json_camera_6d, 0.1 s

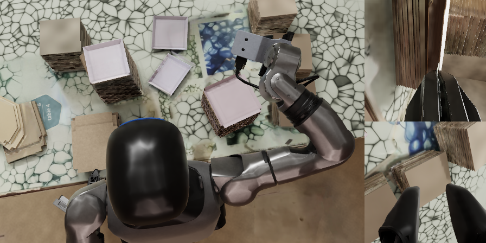R 195 -157 782, 4 -28 96, 28 -92 -28, 21. L -219 132 883, 5 -89 44, -3 -45 -89, 0. Camera 948, 0 -25 -97
{"right": {"position": [0.195, -0.157, 0.782], "rotation": [-0.961, -0.276, -0.037, 0.275, -0.921, -0.276], "gripper": 0.021}, "left": {"position": [-0.219, 0.132, 0.883], "rotation": [-0.998, -0.027, 0.048, -0.031, -0.446, -0.895], "gripper": 0.000}}

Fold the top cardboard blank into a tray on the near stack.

{"right": {"position": [0.189, -0.157, 0.782], "rotation": [-0.966, -0.251, -0.069, 0.260, -0.931, -0.256], "gripper": 0.021}, "left": {"position": [-0.220, 0.128, 0.866], "rotation": [-0.999, -0.039, 0.033, -0.013, -0.443, -0.896], "gripper": 0.000}}
